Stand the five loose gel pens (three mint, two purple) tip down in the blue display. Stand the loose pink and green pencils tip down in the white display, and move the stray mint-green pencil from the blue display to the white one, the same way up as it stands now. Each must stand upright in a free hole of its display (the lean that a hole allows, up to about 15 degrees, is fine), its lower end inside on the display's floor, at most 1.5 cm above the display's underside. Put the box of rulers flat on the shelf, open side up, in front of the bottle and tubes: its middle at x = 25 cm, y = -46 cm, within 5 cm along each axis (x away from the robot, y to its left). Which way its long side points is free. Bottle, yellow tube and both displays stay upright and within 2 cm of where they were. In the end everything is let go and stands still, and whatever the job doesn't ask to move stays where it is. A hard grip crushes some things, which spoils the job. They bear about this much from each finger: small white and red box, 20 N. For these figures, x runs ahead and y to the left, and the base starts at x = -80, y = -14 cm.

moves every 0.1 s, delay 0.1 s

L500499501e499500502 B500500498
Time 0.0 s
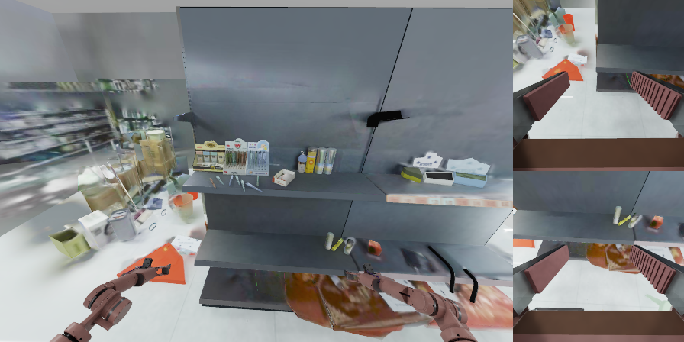C526 R612689380497569572600503501082e615630255 L391685384500566575600500499082e385629257 E500524

R500503498 L499492506500498497500e496499506
R500503498 L499485510499495493500e493498512
R500501498 L500478515499494491500e490497518
R500501498 L502471518499494489500e486495523
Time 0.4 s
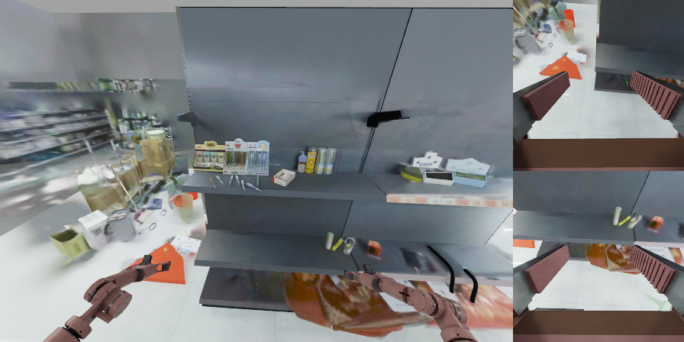C526 R612688381497569572600503501082e615630255 L391682386501568574600494504082e383629260 E500524

R501502499 L504466518498493487500e483493527
L508460517497493486500e481490531
L511456513495494485500e480486534
L514452509494495485500e479482537
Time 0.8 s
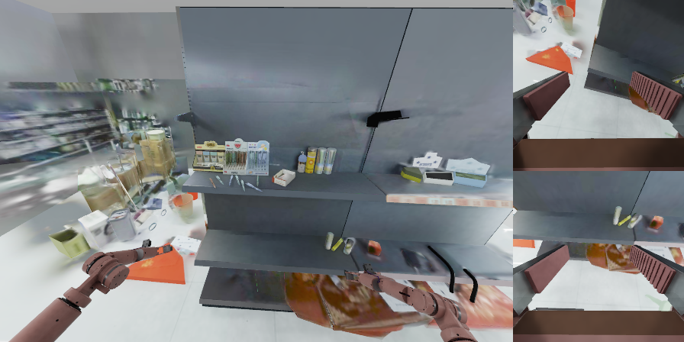C526 R612689380497569572600503501082e615630255 L394668392508571570595474515082e375625272 E500524

L516449504493496487500e478478538
L516448496492497489500e477474538
L514448488491498491500e477470536
L510450480490498494500e478467534
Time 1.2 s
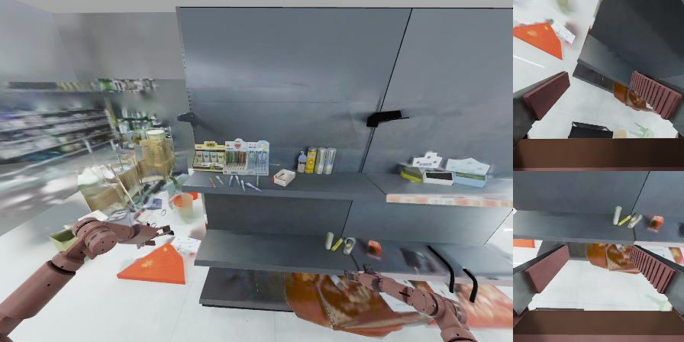C526 R612689380497569572600503501082e615630255 L401648391518578560588460526082e366615288 E500524

L504452473490498498500e478463532
L495455468490499501500e479461528
L486459464490498504500e480460524
L479461462492497508500e482460520
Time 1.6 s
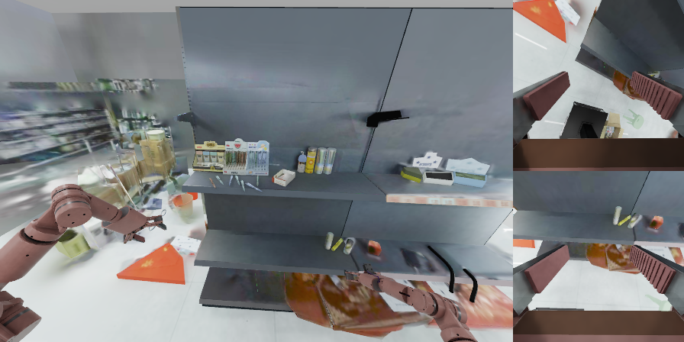C526 R612689380497569572600503501082e615630255 L401629376517588545586464536082e356599301 E500524

L472464462493497510500e483461516
L468467465494496511500e484462512
L465469468496496512500e486465508
L464471472498496512500e488470505
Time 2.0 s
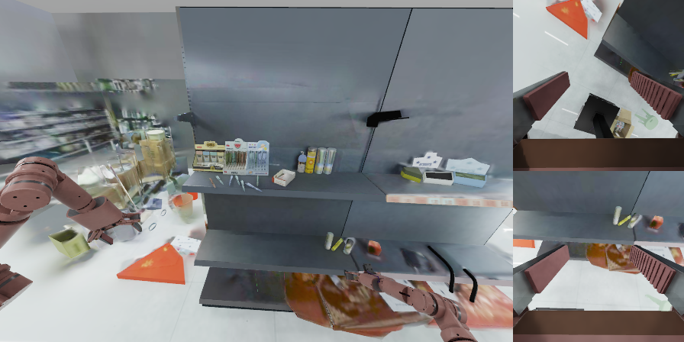C526 R612689380497569572600503501082e615630255 L387615359500594535588483545082e349583308 E500524

L467474477499495511500e490474503
L473479482500496509500e492479502
L480484487500498507500e494485500
L489491493500498504500e497492500
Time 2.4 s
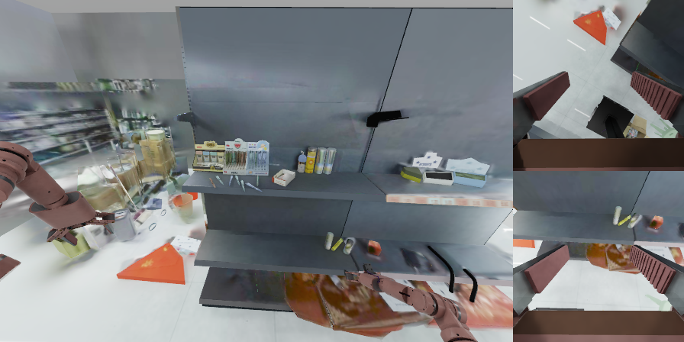C526 R612689380497569572600503501082e615630255 L374605349483593532586498550082e345572309 E500524

L497496498e499498500
hold
hold
hold
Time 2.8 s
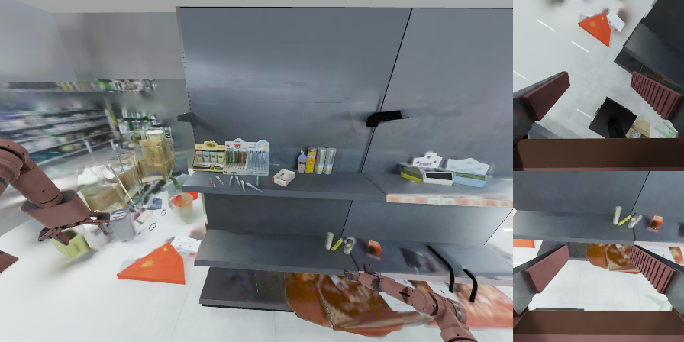C526 R612689380497569572600503501082e615630255 L372604348480593531586501552082e345570310 E500524

hold
B505500495
B510500490
B515500487
B518500484
B519500484
B519500483
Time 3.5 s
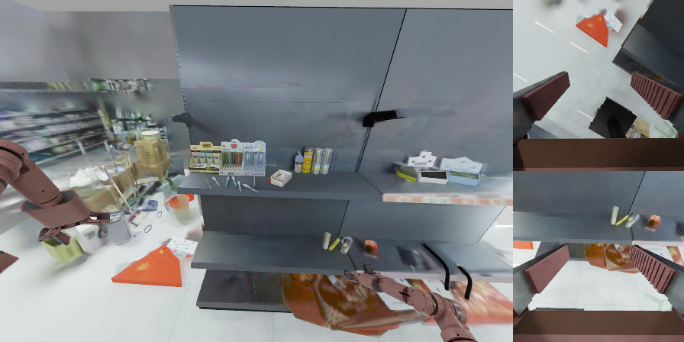C525 R612691380498569572600503500082e614632254 L371606351481593532586501550082e344572312 E500524

B519500483
B519500483
B519500483
B519500483
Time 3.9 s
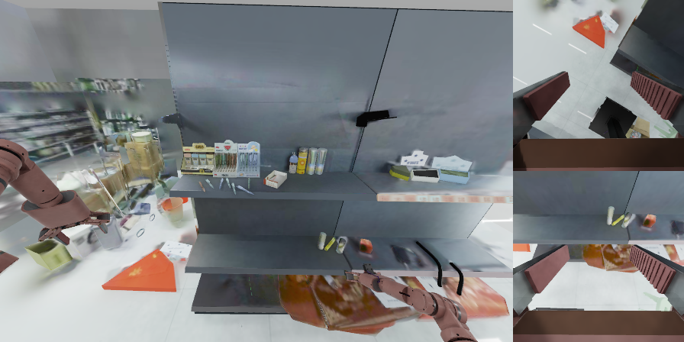C526 R609692381498569572600503500082e611634255 L369607352481593532586501550082e341574314 E500524

B519500483
B519499483
B519499483
B519499483
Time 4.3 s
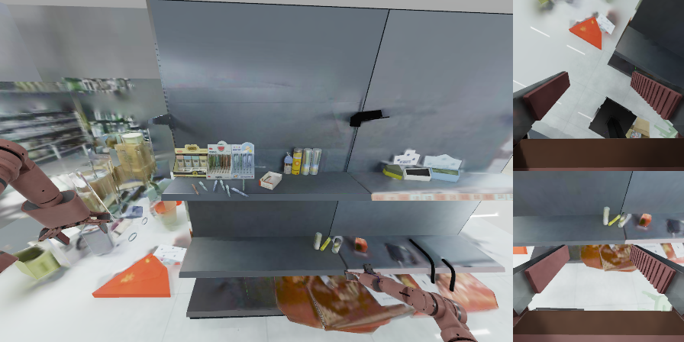C525 R618692380498569572600503501082e621634254 L378608348481593531586501551082e351574310 E500524

B519499483
B519500483
B519500483
B519500483
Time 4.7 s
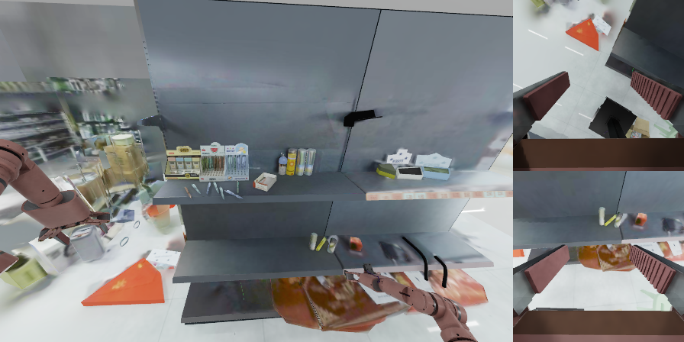C526 R617688380498569572600503500082e619629255 L376603350481593532586501551082e349570311 E500524

B519499483
B519499483
B519499483
B519499483
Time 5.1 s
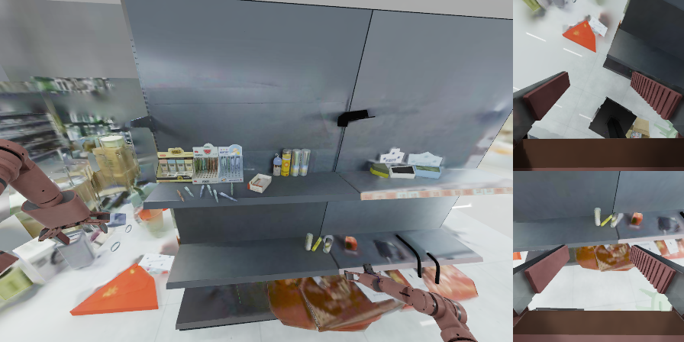C526 R614688383498569572600503500082e617630258 L374604353481593532586501551082e346570314 E500524

B519499483
B519499483
B519500483
B519500483
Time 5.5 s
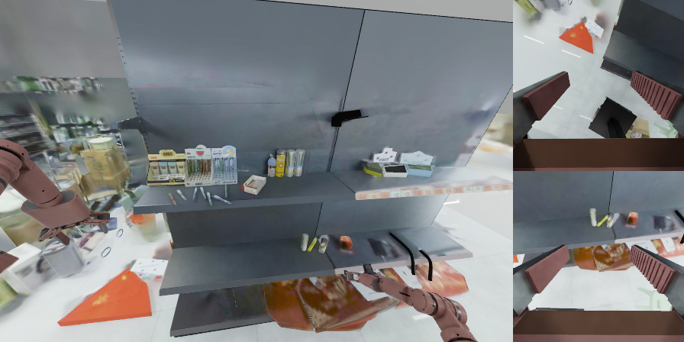C526 R611689381498569572600503500082e613631255 L371604350481593532586501551082e343571312 E500524

B519500483
B519499483
B519499483
B519499483
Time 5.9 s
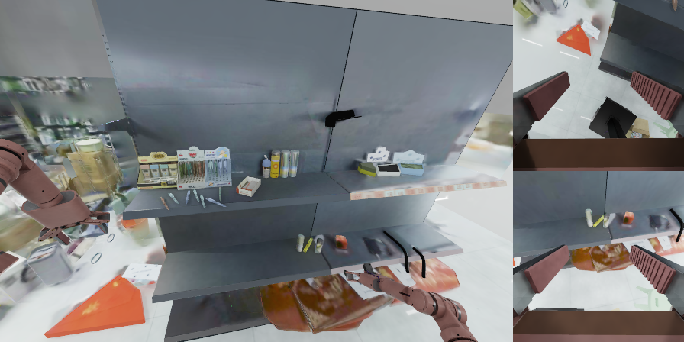C525 R611688380499569572600503498082e611629255 L370603355481593532587501549082e342570317 E500524

B519500483
B519500483
B519500483
B519499483
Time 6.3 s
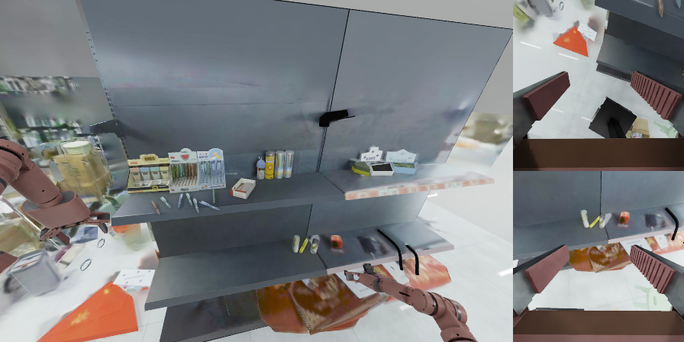C526 R611693382497569572600503502082e615634257 L371608349480593531585501552082e344574310 E500524

B520499483
B520499483
B520500483
B519500483
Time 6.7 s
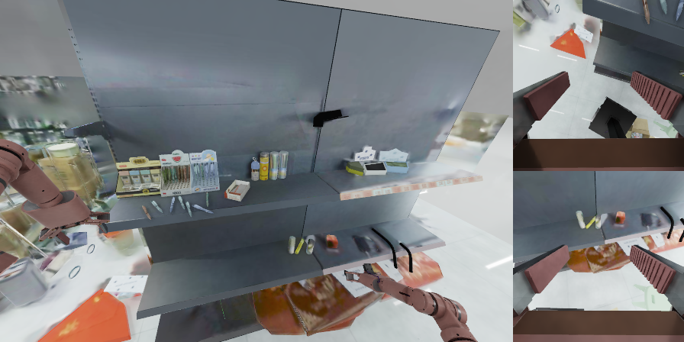C526 R612689380498569572600503500082e615631255 L372605350481593532586501551082e344571311 E500524

B519500483
B519500483
B519499483
B519499483
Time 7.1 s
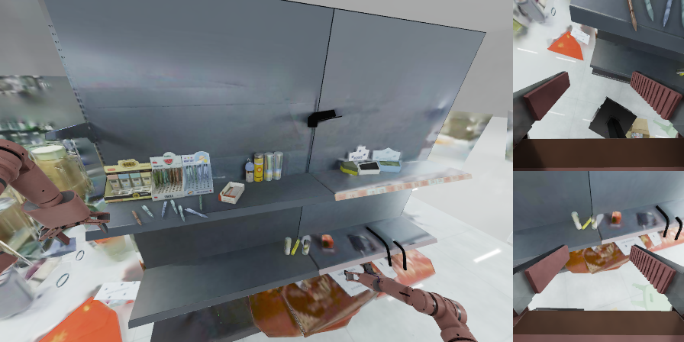C525 R612690382498569572600503500082e615632256 L372605352481593532586501551082e345572313 E500524

B519499483
B519500483
B519500483
B519500483
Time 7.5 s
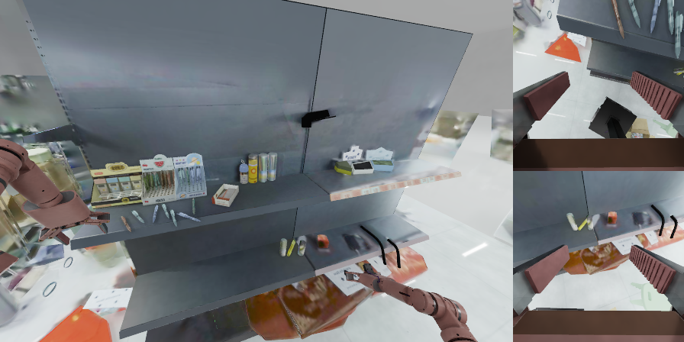C526 R612693384498569572600503500082e615635258 L372609353481593532586501551082e345575315 E500524

B519500483
B519500483
B520500482
B520499483
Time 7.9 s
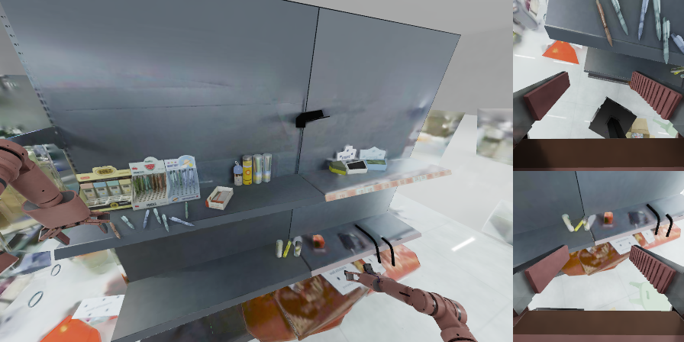C525 R609690380498569572600503500082e611632255 L369605350481593532586501551082e341572312 E500524

B520499483
B519499483
B519500483
B519500483
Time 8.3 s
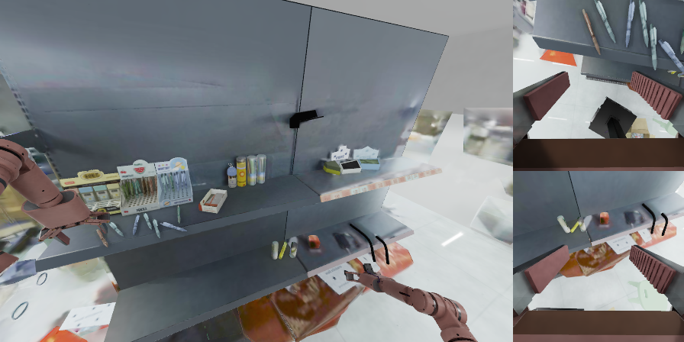C525 R613693387497569572600503501082e616634262 L373608354480593531586501552082e346574316 E500524

B519500483
B519500483
B519500483
B519500483
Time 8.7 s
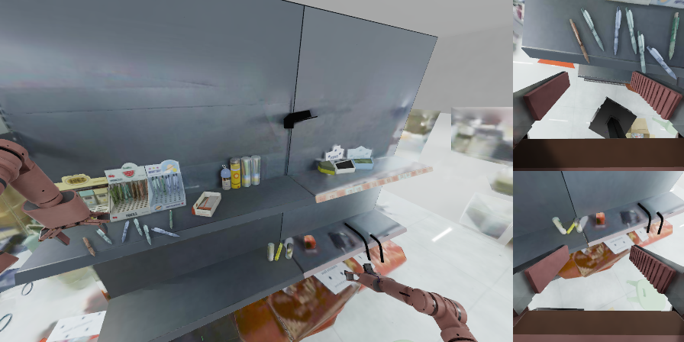C526 R609693380499569572600503499082e610635254 L369608353481593532587501549082e341575315 E500524

B519500483
B519500483
B520499483
B520499483
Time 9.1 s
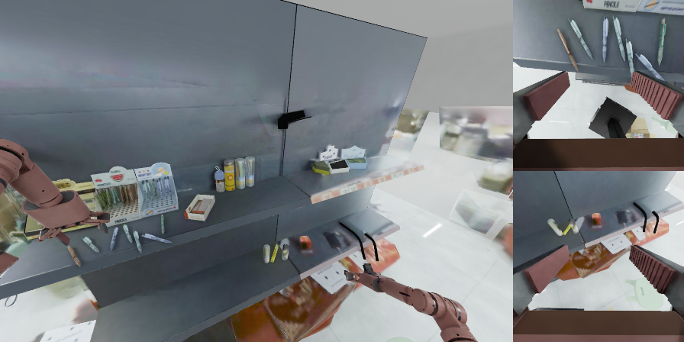C526 R609693379498569572600503500082e611634254 L369608350481593532586501551082e341574311 E500524

B520499483
B519500483
B519500483
B519500483
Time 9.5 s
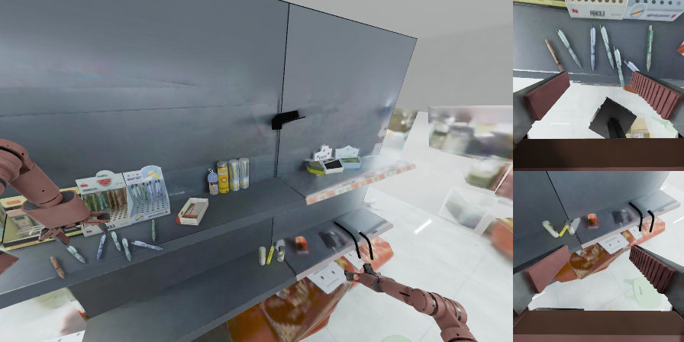C526 R615689382497569572600503501082e619630257 L375604350481593531586501551082e348570311 E500524

B519500483
B514500487
B509500492
B505500496
